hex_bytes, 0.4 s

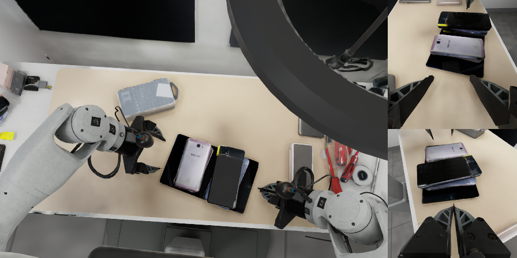R 181 805 70, -52 81 28, 48 0 88, 3. L -91 804 171, 57 82 -6, -11 1 -99, 82. Camera 836, 0 96 28, 100 0 0

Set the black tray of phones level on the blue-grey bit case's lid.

7F77F7845722824921F9380380984A74779A8F9000
